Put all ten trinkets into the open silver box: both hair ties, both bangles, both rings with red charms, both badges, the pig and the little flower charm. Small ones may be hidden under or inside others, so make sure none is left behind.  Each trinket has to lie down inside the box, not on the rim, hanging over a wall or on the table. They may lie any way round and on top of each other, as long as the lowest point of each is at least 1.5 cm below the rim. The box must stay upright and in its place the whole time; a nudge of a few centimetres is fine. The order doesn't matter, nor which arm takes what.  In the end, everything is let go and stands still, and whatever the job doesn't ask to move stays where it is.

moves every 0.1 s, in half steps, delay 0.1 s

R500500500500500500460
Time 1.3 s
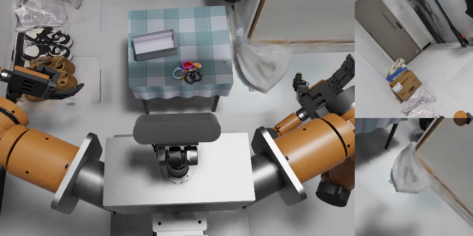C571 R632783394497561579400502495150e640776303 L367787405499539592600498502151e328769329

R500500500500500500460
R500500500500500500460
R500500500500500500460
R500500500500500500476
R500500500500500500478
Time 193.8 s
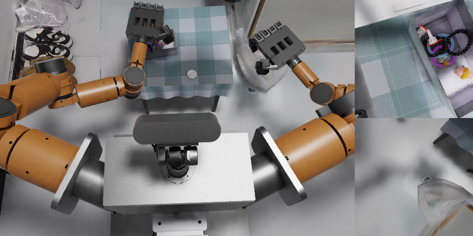C571 R580788420492599508495507400052e685740343 L479787450523597508449504586009e396754362

L467544484476472498500e540502475
L489518491492490499500e515500491
L500504496
hold
hold
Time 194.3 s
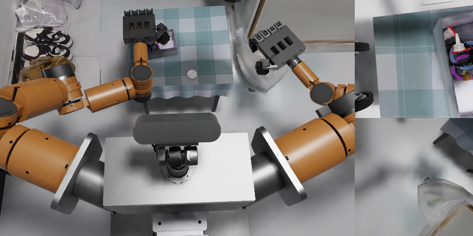C571 R580788420492599508495507400052e685740343 L472794449524597499435517574009e405755356

hold
L500512500
L500524500
L500524500
L500524500
L500526500
L500526498
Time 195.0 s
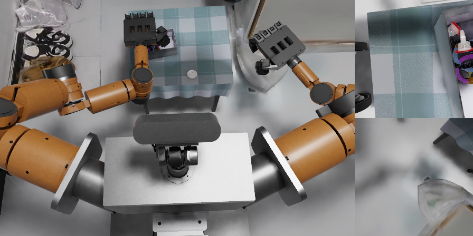C571 R580788420492599508495507400052e685740343 L472800449525597499435517574009e405755356

L500522498
L500518500
L500510500498500500517
L500502500500500500517
L500500500500500500505
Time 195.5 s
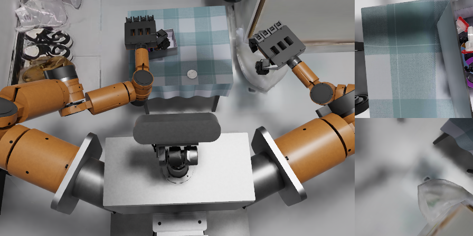C571 R580788420492599508495507400052e685740343 L473804449525597499435517574023e406755355

hold
hold
hold
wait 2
L500488500
L500476500
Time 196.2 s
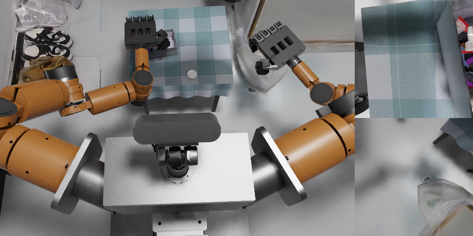C571 R580788420492599508495507400052e685740343 L473804448524597499435517574025e406755355

L500480500
L500480500e493492515
L500474502e491490517
L500468502
L500472500
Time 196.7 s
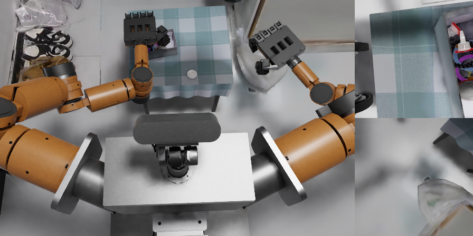C571 R580788420492599508495507400052e685740343 L473798448524597498435517574025e405754357

L500478500
L500476502500500500540
L500474502500500500540
L500480500500500500529
L500492500500500500515
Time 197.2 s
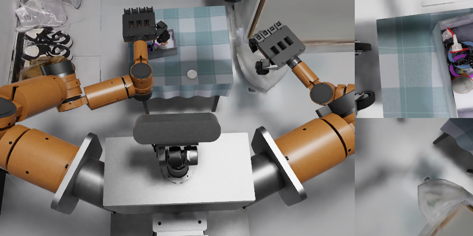C571 R580788420492599508495507400052e685740343 L473791449524597498435517574070e404753359

L500498500500500500505
hold
hold
L502500500e498502500
L512498501502506498500e498502498
L526496502502512498500e496504498
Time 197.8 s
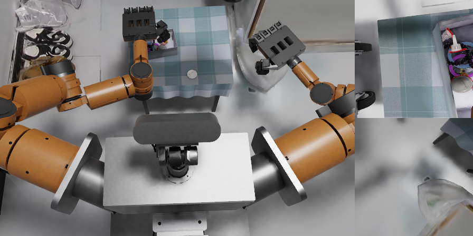C571 R580788420492599508495507400052e685740343 L473790449524597498436517575081e404753359

L534498502502516498500e500504496
L546496499504522498500e498506494
L552494494504526498500e498508494
L558492492504528498500e498508494
L561494488504530500500e500508494
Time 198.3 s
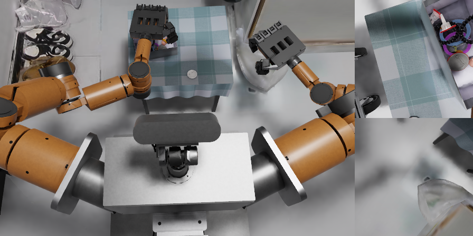C571 R580788420492599508495507400052e685740343 L486789448526596496453516587081e403755358

L563494482504534500500e497510492
L562494476504538500500e495512492
L560498470506538502500e495512492
L558500462506538502500e495510492
L551504456504540504500e495510492
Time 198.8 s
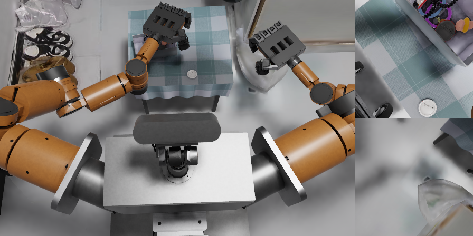C571 R580788420492599508495507400052e685740343 L503787441524597492486511598081e402758356

L543508453504540506500e495512490
L537512449504538506500e495512490
L528516446504536506500e493510492
L520520444505536508500e493510492
L512524445503534508500e494510494
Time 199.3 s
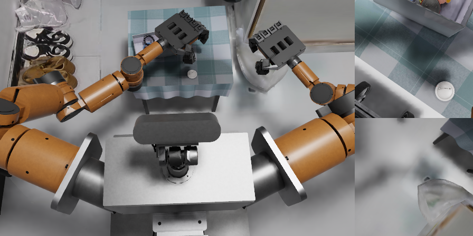C571 R580788420492599508495507400052e685740343 L514790427514598490523507597081e401761353

L508524447501530508500e495510492
L499528454503528510500e495508492
L497522456503526508500e496508494
L495520462500520506500e496506494
L494518468500516504500e496506496
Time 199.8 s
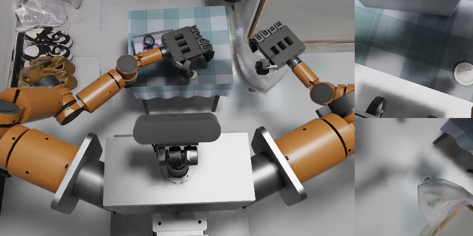C571 R580788420492599508495507400052e685740343 L515796413504599489548508587081e400763352

L494514476500512504500e498504496
L495510488498506502500e500502498
L498504496e500500500
hold
hold
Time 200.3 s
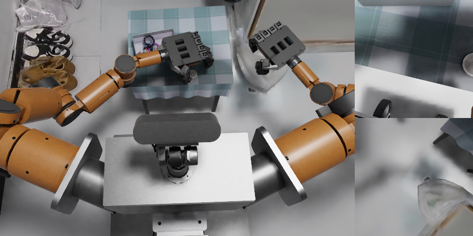C571 R580788420492599508495507400052e685740343 L514798409501599488554509583081e399764351

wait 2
L496510500
L490522499
L488526499
L492516499
L494516498
L492522499
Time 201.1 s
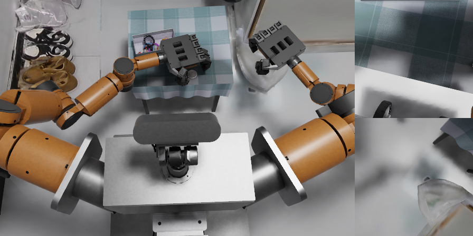C571 R580788420492599508495507400052e685740343 L512803409501599489554509583081e399765349

L490526497e494506494
L490526499e494504496
L492524499
L496524498
L500526500
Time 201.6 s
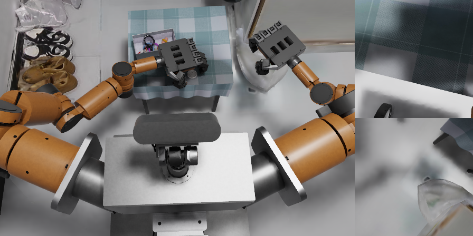C571 R580788420492599508495507400052e685740343 L509810409501599489554509583081e399767347

L502516498
L498510496
L492512497
L486506495e476506504
L479502493e464508506
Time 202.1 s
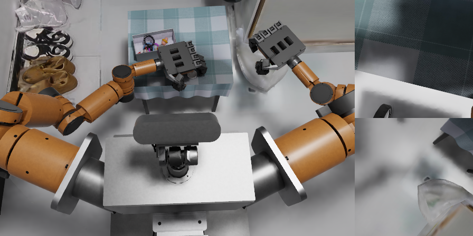C571 R580788420492599508495507400052e685740343 L508814408501599488554509584081e399768344

L475502492
L473502490
L479502493
L479502493
L475500492
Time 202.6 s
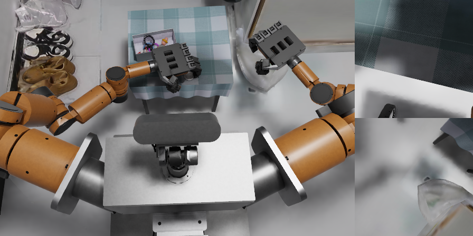C571 R580788420492599508495507400052e685740343 L502814406501599488554509583081e391770345

L477502492
L477502492
L475500492
L478502494
L477502492
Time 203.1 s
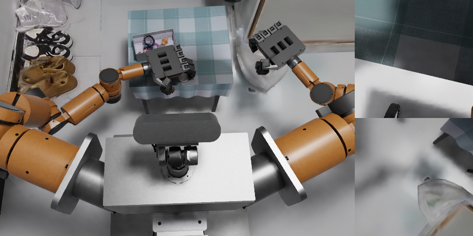C571 R580788420492599508495507400052e685740343 L496814404501599488554509583081e383772344

L475500490
L478502494
L478502494
L475500492
L479502491
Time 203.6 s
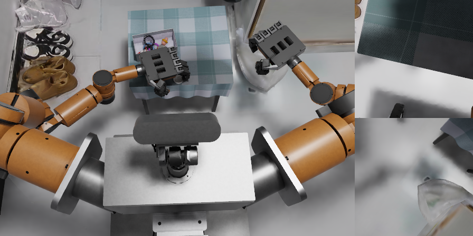C571 R580788420492599508495507400052e685740343 L490814402501599488554509583081e376773343

L477502492
L475500492
L478502494
L477502492
L475500490
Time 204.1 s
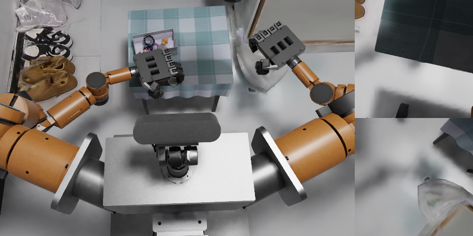C571 R580788420492599508495507400052e685740343 L484814400501599488554509583081e370774341

L484500495
L488502497
L486500495
L494490496
L502480502
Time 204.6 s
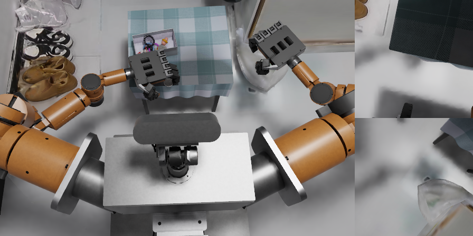C571 R580788420492599508495507400052e685740343 L480813398501599488554509583081e365774341

L504474504
L502472502
L502472502
L502480502
L500480502502500502495
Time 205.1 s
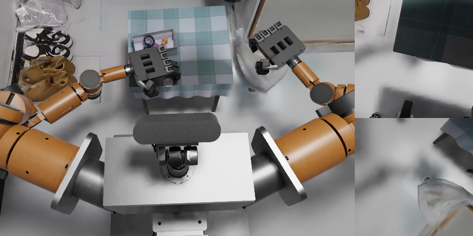C571 R580788420492599508495507400052e685740343 L481807398501599488554509584081e362771346

L500476500502500500495
L498486502
hold
hold
hold
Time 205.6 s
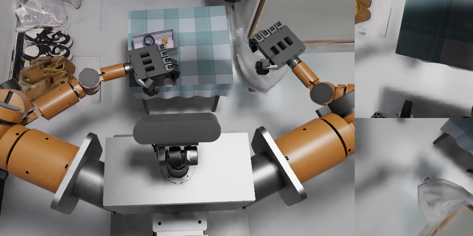C571 R580788420492599508495507400052e685740343 L481803399501599489554509584075e360768350

L502500500e500496506
L508502499500498500500e503494510
L516506497500494502500e507492512
L524508496502492502500e509490513
L526510498506492500500e509488517
L526512494506490500500e509486519
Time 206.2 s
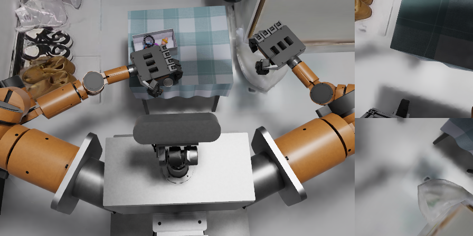C571 R580788420492599508495507400052e685740343 L484805399501600491550507586075e361767352

L523514490504488500500e512484523
L520510499512488501500e512480527
L514506501516488501500e514480525
L512504495514488499500e514480525
L504500502518490499500e512478527
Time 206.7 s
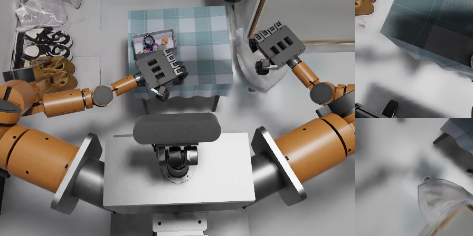C571 R580788420492599508495507400052e685740343 L490807398503600500539499592075e364762358

L498494502520492497500e510476527
L494490504520492497500e510476525
L492488505520494495500e510478523
L492486505518496495500e507480520
L490486505516496497500e507484516
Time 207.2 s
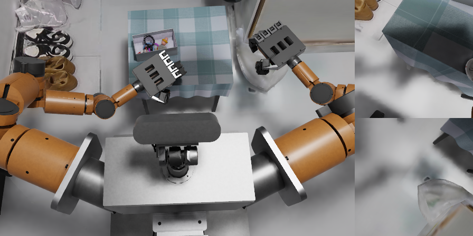C571 R580788420492599508495507400052e685740343 L489804399507598518531481593075e367757364

L492488503512498497500e505486512
L496494502506500498500e503492508
L496498502e500496504
L496500502
hold
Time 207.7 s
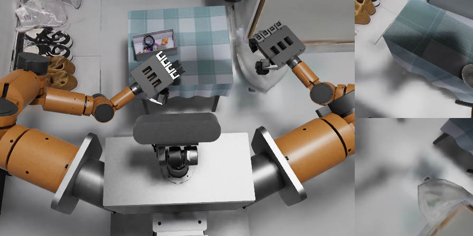C571 R580788420492599508495507400052e685740343 L488802399509597525530474592075e368754367

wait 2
L494512504504500500500
L488522505508500499500
L492516503
L492516503506500498495
L490522505508500497495
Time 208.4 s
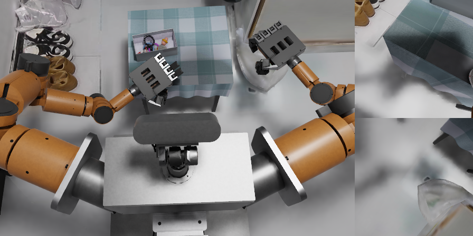C571 R580788420492599508495507400052e685740343 L486806400509595529530470591073e368755366

L488528505508500499500
L488526505508500497500
L490518503506500498500
L496518506506498500500
L501524510506498500500
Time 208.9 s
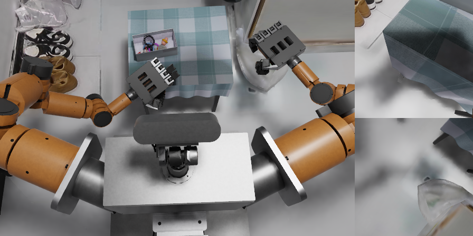C571 R580788420492599508495507400052e685740343 L483811401511593535529463588070e369757364

L503524508506500498500
L500520506
L500520502
L503512508506500498495
L505504512512500495495
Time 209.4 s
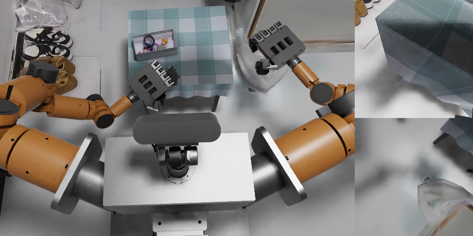C571 R580788420492599508495507400052e685740343 L484817403513591539528459587068e373759362

L505502512516500497495
L503502510516500497495
L502498504512500495495
L502498498508500497495
L502496498494500502495
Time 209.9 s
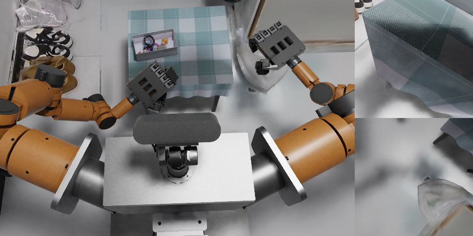C571 R580788420492599508495507400052e685740343 L485817405516585550526448581055e378761359

L504494500482500505495
L502492502480500505495
L500494502480500505495
L500494504480500505495
L502494504480500507495
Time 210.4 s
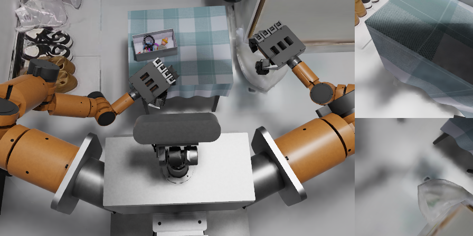C571 R580788420492599508495507400052e685740343 L485816405512593536528463588042e373758363

L502494504480500507495
L502494504478500505495
L502496506478500505495
L502496506478500507495
L507494510484500505495
